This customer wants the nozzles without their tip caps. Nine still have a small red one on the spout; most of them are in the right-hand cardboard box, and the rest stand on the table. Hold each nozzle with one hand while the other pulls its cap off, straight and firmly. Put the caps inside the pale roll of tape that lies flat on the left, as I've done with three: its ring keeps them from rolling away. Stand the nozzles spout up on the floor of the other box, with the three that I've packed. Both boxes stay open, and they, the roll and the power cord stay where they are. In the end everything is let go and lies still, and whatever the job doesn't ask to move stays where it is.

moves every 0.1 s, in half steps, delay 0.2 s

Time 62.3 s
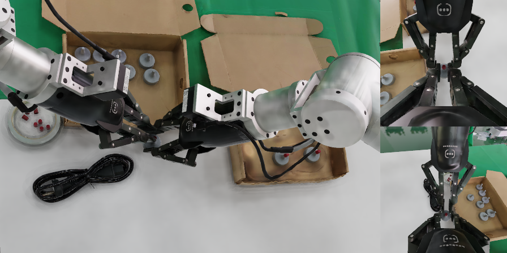C566 R535695311451587503507500600031e633601273 L534685312571570495507499600013e470595258

L512520495
L508512498498500502488
L504508498498500502488
L500504500500498500492
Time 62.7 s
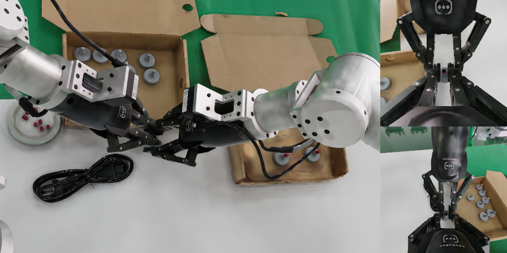C566 R535695311451587503507500600031e633601273 L538688311571570495507500600009e472596259

L500502500500498500493
L500498500500498500493
L500492500
Re498508492 L500482500
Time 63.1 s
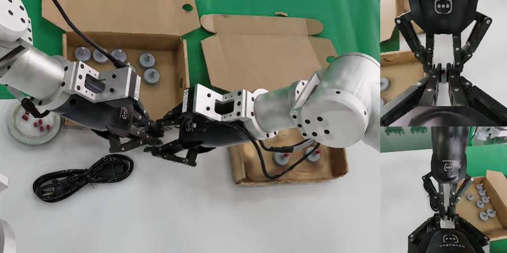C566 R535695311451587503507500600031e633601273 L538688311571571495507500600009e472596258

Re498508492 L502474500
R516504503 L488466499
R524502505 L468466502
R516502529500512500490 L430484506500488500493
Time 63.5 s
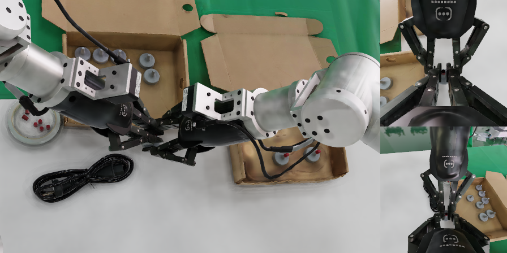C566 R535695311450587503507500600031e632602272 L537684311571570495507500600009e469595256

R497500548500524500490 L413498509500476500493
R482500569500536500490 L388522499498462502493
R471500578500544500490 L382526501500454500493
R469500586502554500490 L372532494500448502492
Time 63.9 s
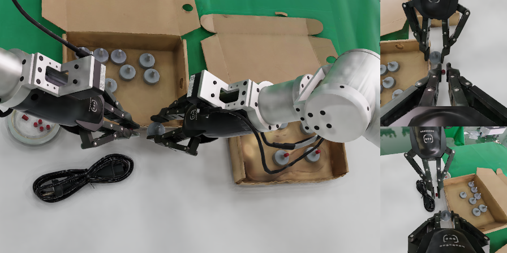C566 R535695321452587511524501597031e630602272 L521682313571570506492500600009e461593248

R469498584502558500490 L376532494498444502492
R470522564500552502490 L378534493498444500492
R477544553498548500490 L376536494498444500492
R491560523496540498490 L406556500498446502492
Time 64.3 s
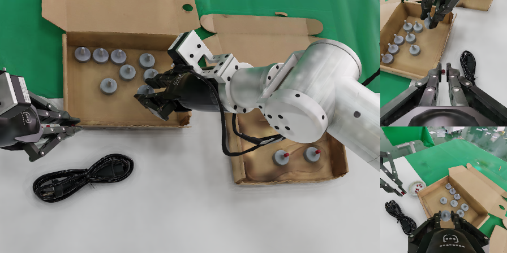C566 R529695339460586531560499580031e618606272 L496688314564570533455500589009e454594230

R494560504498532500490 L441574508498450502492
R500552494498516500490 L488574507498462500492
R498538492 L505566510498468498492
R500524504 L510544507500482498492
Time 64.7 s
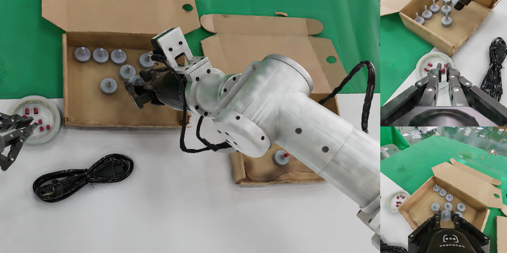C566 R527706343467586539577500564031e606609269 L482700316548571552427499569009e455596219

R496520508 L506530502
R498510508500500498514 L492516504500498502514
R500506506500500498509 L496504504500498500510
R502502502500500498507e503492512 L496500502500500500508
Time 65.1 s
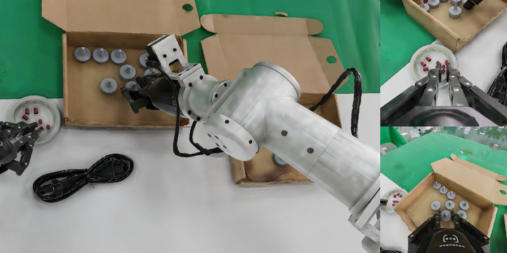C566 R527710343468587538577501564032e604609269 L484707317545571555422500563010e459601218

R502500502e505492512
R504500506
R504500504
hold
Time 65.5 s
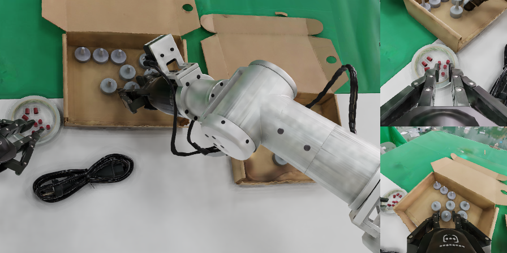C566 R526710344468587538577500564039e603608270 L484707317545571555422500563017e459601219

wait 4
R504480502 L498490498
R504462500 L496482496
R512436497 L491468489
R525420491 L489460485
